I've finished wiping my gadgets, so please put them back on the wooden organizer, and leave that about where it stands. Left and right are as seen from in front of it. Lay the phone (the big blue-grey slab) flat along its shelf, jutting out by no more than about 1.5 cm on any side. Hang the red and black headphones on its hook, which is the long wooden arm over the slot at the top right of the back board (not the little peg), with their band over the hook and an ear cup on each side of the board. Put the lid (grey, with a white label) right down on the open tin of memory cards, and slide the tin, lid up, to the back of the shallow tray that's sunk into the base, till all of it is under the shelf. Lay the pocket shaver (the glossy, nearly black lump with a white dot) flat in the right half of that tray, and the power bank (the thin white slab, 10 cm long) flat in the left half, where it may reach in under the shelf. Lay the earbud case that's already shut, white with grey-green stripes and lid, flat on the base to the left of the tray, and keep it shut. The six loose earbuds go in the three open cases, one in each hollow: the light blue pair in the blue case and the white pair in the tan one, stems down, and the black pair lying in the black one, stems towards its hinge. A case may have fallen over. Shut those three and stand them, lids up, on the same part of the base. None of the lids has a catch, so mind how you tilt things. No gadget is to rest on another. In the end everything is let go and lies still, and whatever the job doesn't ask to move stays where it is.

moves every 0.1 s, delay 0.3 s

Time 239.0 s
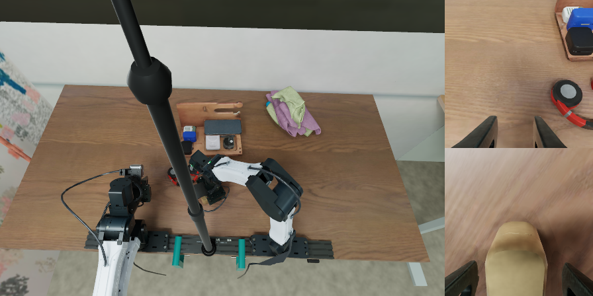C560 R494746336484598492448499586059 L436715344503556583600500497026

R500502499
hold
hold
R499501499499500499495
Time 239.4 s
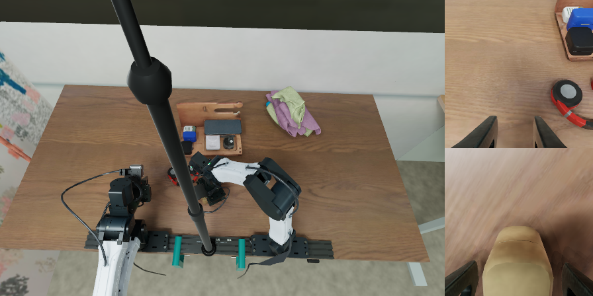C560 R494748336484598492448499586059 L436715344503556583600500497026

R499501500499500499495
R499500500500500500492
R498498502500500501492
R498497501500500501492
R498497501500500501492
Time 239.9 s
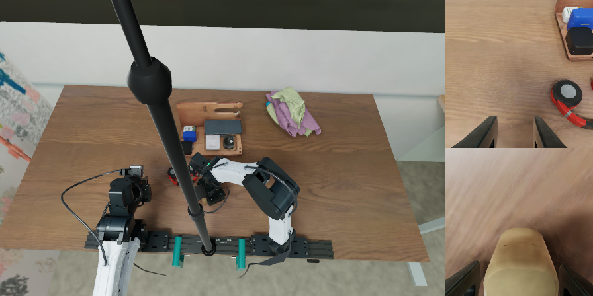C560 R494749335485598491449500586052 L436715344503556583600500497026

R498497502500500501492
R498497502501500501492
R497497502501500501492
R498497502501500501492
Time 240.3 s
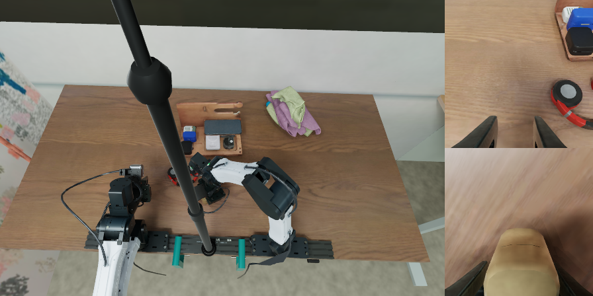C560 R494749335485598491449500586042 L436715344503556583600500497026

R498497502501500501492
R498498501500500501492
R498498501500500501495
R498498501500500501495
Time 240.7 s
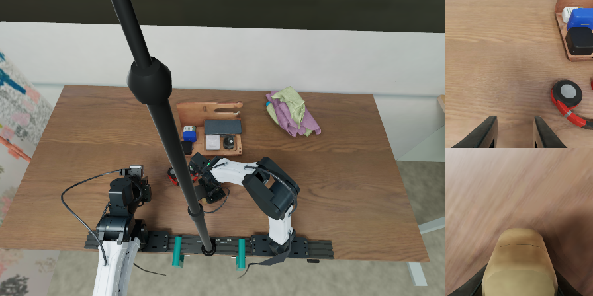C560 R494749335485598491449500586033 L436715344503556583600500497026

R494476505502500503506
R490453509504500506500
R489447524505518508500
R490449537505535509500
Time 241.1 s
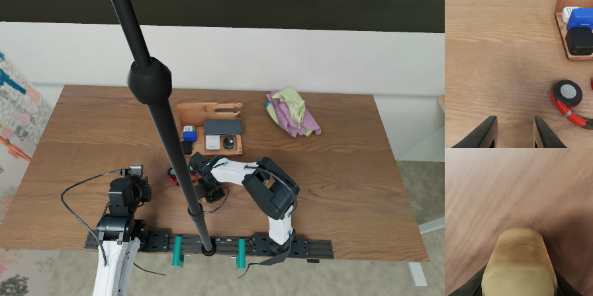C560 R494748335485598491449500586033 L436715344503556583600500497026

R494472542500549506500
R496490542496556503500
R495495542494558502500
R493497546494560502500
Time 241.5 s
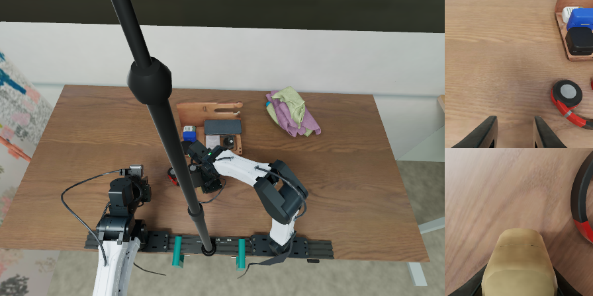C560 R490734343478597498465494593033 L436715344503556583600500497026

R495496548495561502500
R496494549495562502500
R496494551495562502500
R495495554496562503500
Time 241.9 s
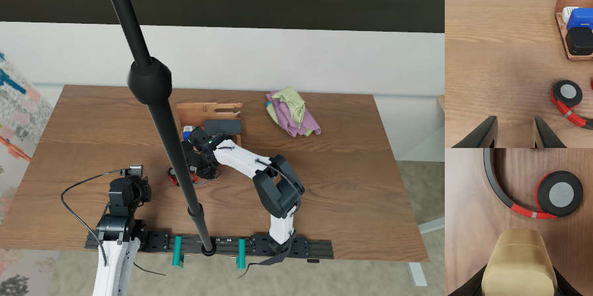C560 R488729356475596508520497598033 L436715344503556583600500497026

R494498557496562503500
R494499558497562503500
R494513553497560501500
R495526547497557500500
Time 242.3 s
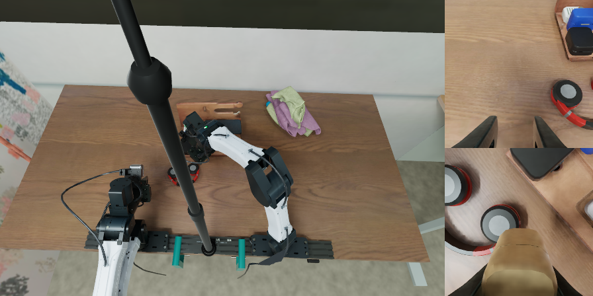C560 R484725371478596517571503570033 L436715344503556583600500497026

R502535530496540497500
R508537516496525495500
R511524508498514495500
R508511507500508497500
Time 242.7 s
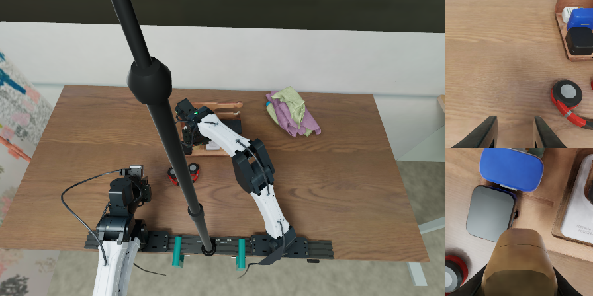C560 R479728387487597523597508522033 L436715344503556583600500497026

R507505507502505498500
R507505507502503498500
R507505506501503497500
R508505506501502497500
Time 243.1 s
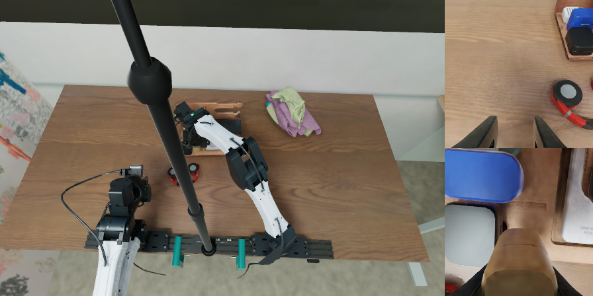C560 R480734388492598520599506508033 L436715344503556583600500497026

R506505505501502497500
R505505504
R502505502
R500503501
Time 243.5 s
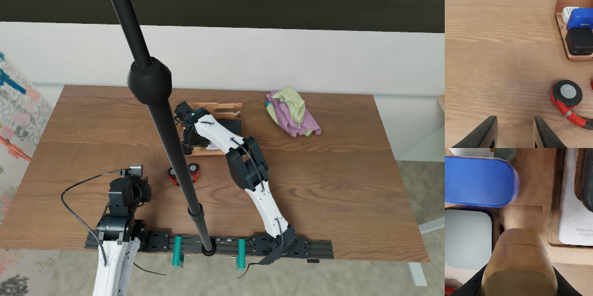C560 R481734389493597521600505506033 L436715344503556583600500497026

hold
hold
hold
hold
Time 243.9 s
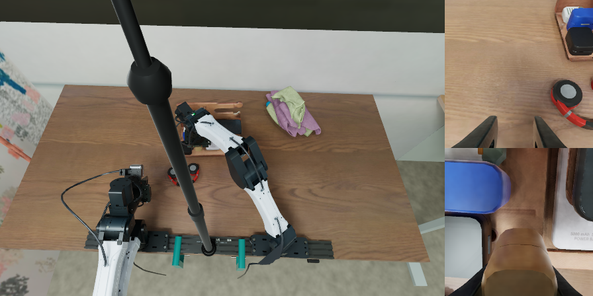C560 R482736389496598522600503505033 L436715344503556583600500497026

hold
R501507498498500499500
R502513497
R503517497497500498500
R503514497497500498500
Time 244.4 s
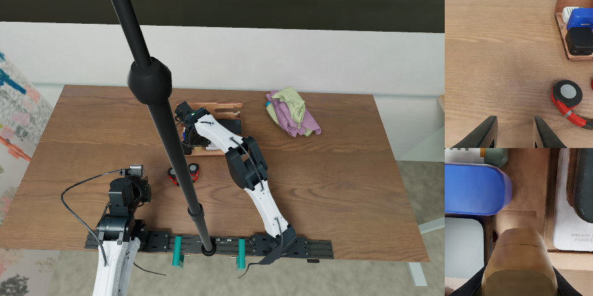C560 R481736390496598522600503505033 L436715344503556583600500497026

R503515497497500498500
R503514498497500498500
R502510499
R501508502
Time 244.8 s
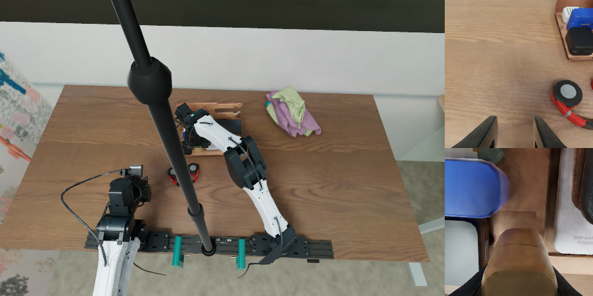C560 R482739389497598520600502505033 L436715344503556583600500497026

R500505505
R500504507
R500504505
R500503502
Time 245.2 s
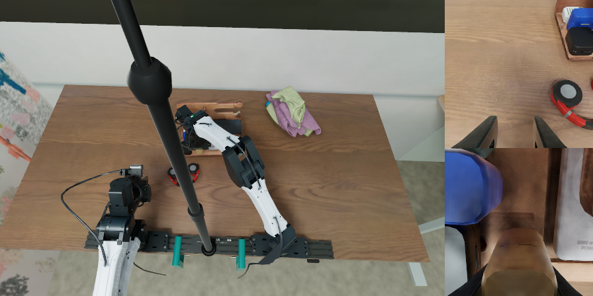C560 R482742390499598518600501505033 L436715344503556583600500497026

R500502500
hold
hold
hold
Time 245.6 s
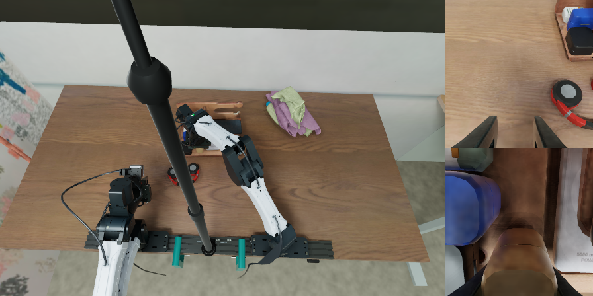C560 R482743391499598518600501504033 L436715344503556583600500497026

hold
R500501499499499500514
R500501499500499500507
hold
hold
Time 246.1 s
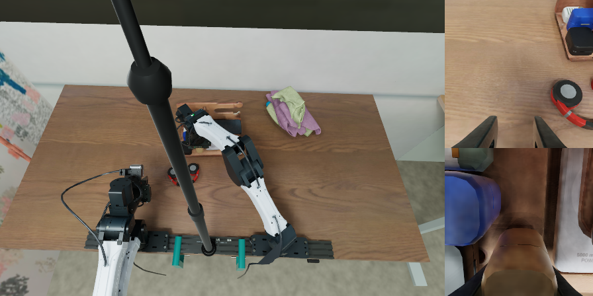C560 R482743391499598518600500505038 L436715344503556583600500497026

hold
hold
R500502499
R495481493501499501500
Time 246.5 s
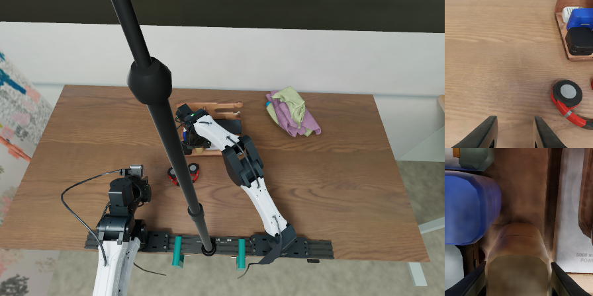C560 R482743392499598518600501505041 L436715344503556583600500497026

R488460488502497503500
R488449488502497503507
R485438493505497505507
R485439489506483507500
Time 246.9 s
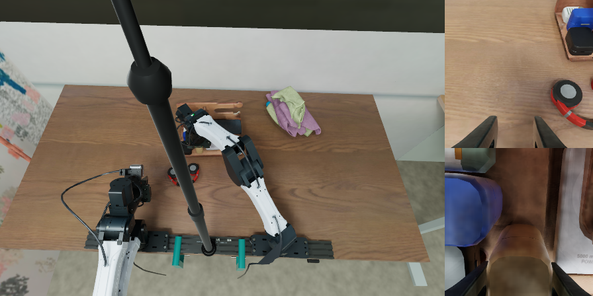C560 R483743391499598517600500505041 L436715344503556583600500497026

R489446480504468507500
R493457473503454505495
R492468470503445504495
R492479468502441503495
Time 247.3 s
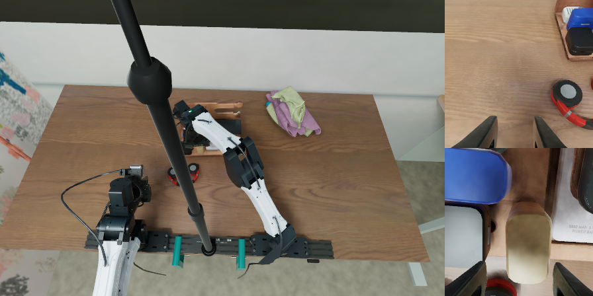C560 R482733387498599516599499513047 L436715344503556583600500497026

R492483467502438503500
R491484467503437504500
R491484468503437505500
R492484466503437505495
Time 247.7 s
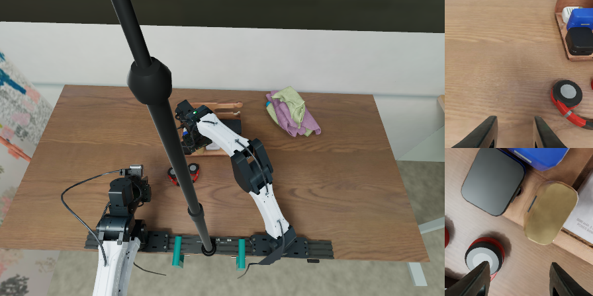C560 R482727380489599513581501559041 L436715344503556583600500497026

R493486464502437505495
R494487463502437505495
R495488462502437506500
R496489463502437506495
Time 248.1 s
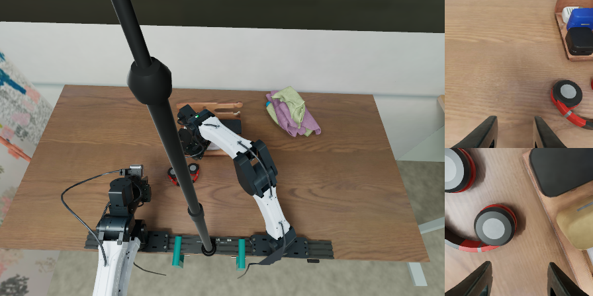C560 R481728371483599502527502596037 L436715344503556583600500497026

R497489463502437506500
R496496465502438506495
R496504467502439506500
R495511477501457505500
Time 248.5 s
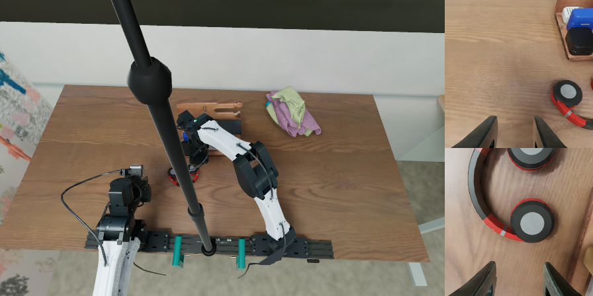C560 R481730364484598493475503597032 L436715344503556583600500497026

R494516487500474505500
R494511493499487504500
R497507492498493501500
R498505491497496500500
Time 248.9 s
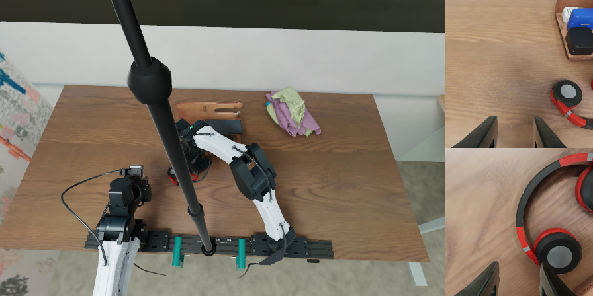C560 R481733357487598486430501571028 L436715344503556583600500497026

R498505491497498500500
R498505491497498500500
R498505491496499500500
R498504492497499500500
